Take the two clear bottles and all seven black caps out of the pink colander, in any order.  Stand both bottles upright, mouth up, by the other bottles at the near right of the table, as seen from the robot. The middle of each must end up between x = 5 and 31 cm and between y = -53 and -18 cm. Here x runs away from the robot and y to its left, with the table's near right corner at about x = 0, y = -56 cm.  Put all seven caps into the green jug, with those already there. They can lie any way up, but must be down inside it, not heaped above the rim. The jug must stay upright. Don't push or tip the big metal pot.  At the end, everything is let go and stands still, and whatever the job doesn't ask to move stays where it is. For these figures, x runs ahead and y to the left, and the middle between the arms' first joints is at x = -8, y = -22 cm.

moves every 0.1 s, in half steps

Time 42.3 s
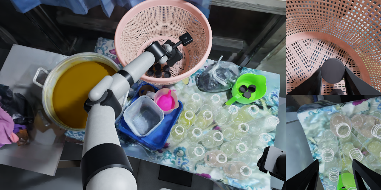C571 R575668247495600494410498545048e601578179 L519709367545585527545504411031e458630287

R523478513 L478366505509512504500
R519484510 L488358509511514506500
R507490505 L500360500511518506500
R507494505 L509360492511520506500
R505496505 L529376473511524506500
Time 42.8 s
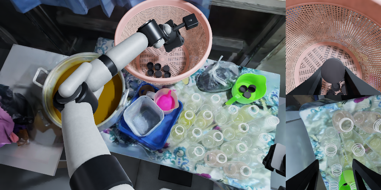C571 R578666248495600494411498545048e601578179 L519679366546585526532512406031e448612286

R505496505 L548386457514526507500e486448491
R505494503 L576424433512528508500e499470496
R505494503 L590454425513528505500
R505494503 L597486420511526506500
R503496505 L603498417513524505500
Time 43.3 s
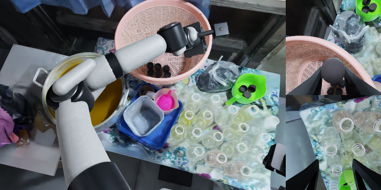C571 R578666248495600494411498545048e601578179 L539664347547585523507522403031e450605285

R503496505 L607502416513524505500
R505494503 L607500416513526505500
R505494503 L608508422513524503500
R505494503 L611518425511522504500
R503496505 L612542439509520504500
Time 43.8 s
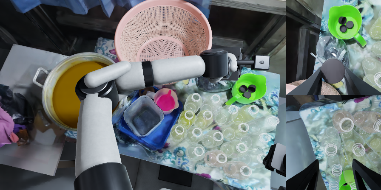C571 R578666248495600494411498545048e601578179 L565669326547586520486530406031e465610289

R503496505 L609562456509516502500
R505494505 L597584477506510501500
R505494503 L594592490504510499500
R505494503 L581592505503506497500
R505496505 L570592510e575564480
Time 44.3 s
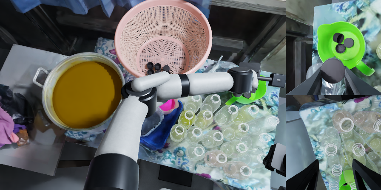C571 R578666248495600494411498545048e601578179 L585692325546586521479534408031e486622288

R503496505 L559580508
R505494503 L552570503
R505494503 L551554508
R505496505 L549548508
R503496505 L539542502
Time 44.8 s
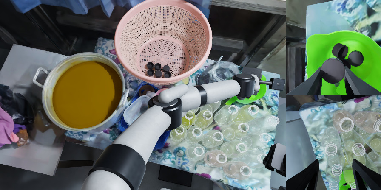C571 R578666248495600494411498545048e601578179 L595710329546586521479534408031e502631282

R503494503 L535532499
R505494503 L526516498
R505496503 L520508496
R503496505 L514498497
R503496505 L508496498
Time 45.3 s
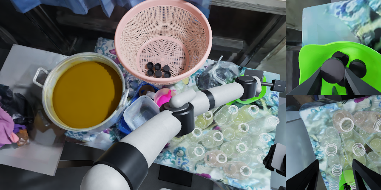C571 R578666248495600494411498545048e601578179 L598714329547586521479533408031e509632279

R505494503 L506498499
R505494503 L504498499
R505496503 L504496499
R503496505 L504496501
R503494503 L506496501
R505494503 L506496499
R505496503 L504496501
R503496503 L504496501
R503496503 L504496499
R503496503 L504496501
R503494503 L504496501
R503496503 L506496499500500500514
R503496503 L504496501500500500513
R503496503 L504496501500500498508
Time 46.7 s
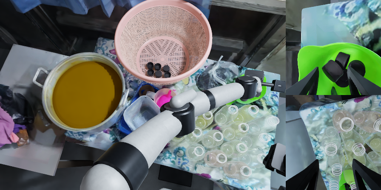C571 R578666249495600494411498545048e601578179 L598715329547586520479533408042e509632279

R503496503 L504496501
R503496503 L504496501
R503496503 L504496501
R502498502 L502488500
L497480497
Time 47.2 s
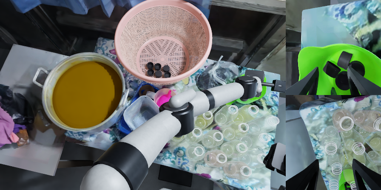C571 R578665249496600494411498545048e601578179 L599714328547586519479532408043e507632280

L485466495
L475452499
L463436500
L456426497
L448412495
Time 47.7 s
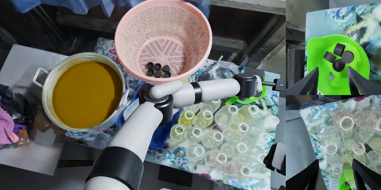C571 R578665249496600495411499545048e601578179 L592699323548586518478531408043e493627286

L441402494
L428394497505500503500
L420388501505502503500
L404396519506504507500
L392406531504506509500e405422498
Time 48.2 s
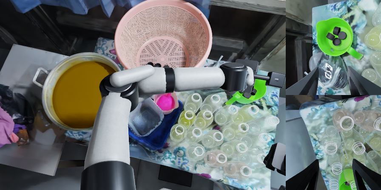C571 R578665249496600495411499545048e601578179 L572675321545588516473531409043e472611290

L380430550505508513500e405424486
L378448561505512515500
L378466571506516517500
L379478575506518519500
L378486579504518520500
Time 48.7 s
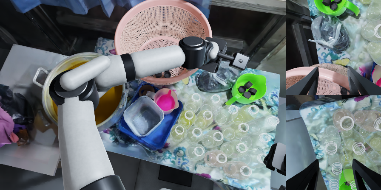C571 R578665249496600495411499545048e601578179 L543666335534593511456526414043e454596284

L376488582504516520500
L378488579504516520500
L379490577504516520500
L381504575505518522500
L382516572505518522500
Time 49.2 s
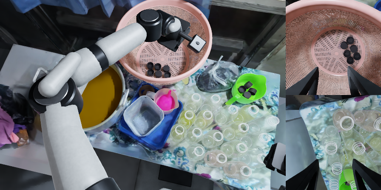C571 R578665249496600495411499545048e601578179 L512665354518598509438518424043e447593281

L396554557502518520500e492540510
L405584545500518518500e499556516
L427616524497516517500
L450628513499514515500
L482618504500514508500
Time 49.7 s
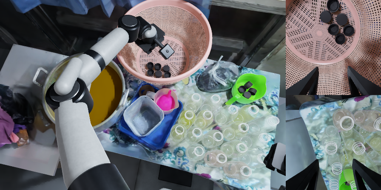C571 R578665249496600495411499545048e601578179 L490689363503600508426507433043e449606285

L490608500499512506500
L492592502501510506500
L492582500501508506500
L498564500500506502500
L500550500500506502500
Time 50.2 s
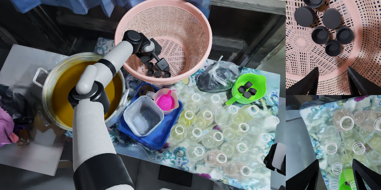C571 R578665249496600495411499545048e601578179 L485710363497600508422502437043e455617287

L502532502
L507520503
L507508505
L507502503
L507500503
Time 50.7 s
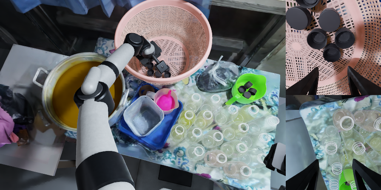C571 R578665249496600495411499545048e601578179 L485714363496600508422502438043e457620288

L505498503
L507498503
L507498503
L507500503
L505500503
L505500503
L507500503
L507498503
L505498503
L505500503
L507510505502502500517
L508520507502502500517
L509538506502502498509
L511548504
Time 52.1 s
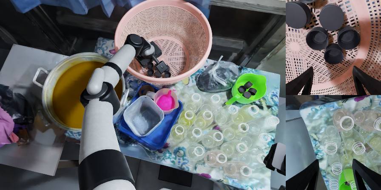C571 R578665249496600495411499545048e601578179 L485718364496600509422503438058e460623289

L510548500
L512542499
L510528500
L512520497
L508510498
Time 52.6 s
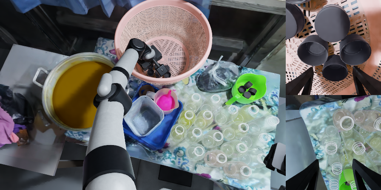C571 R578665249496600495411499545048e601578179 L485726365497600509421503438058e466628289

L506506499
L504502499
L504502499
L504502501
hold
L504502501
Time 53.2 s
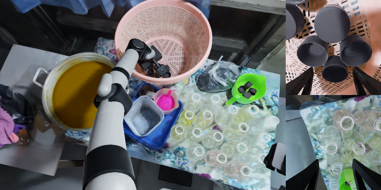C571 R578665249496600495411499545048e601578179 L485726365497600509421503438058e466629289

L504502499
L504502499
L504500499
L504500501
L505498503
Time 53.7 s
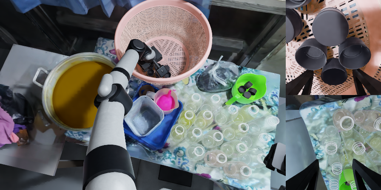C571 R578665249496600495411499545048e601578179 L485727364497600508421502439058e467629289

L503498503
L502500502
L502500502
L503498503500500500495
L503498503500500500495
L504500501500502500490
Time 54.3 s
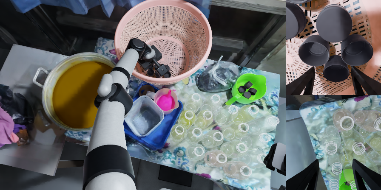C571 R578665249496600495411499545048e601578179 L485726365497600509421503438052e467629290

L503502497500502500490
L504502499500500500490
L502500502502500500490
L503498503502500498490
L503498503502500498490
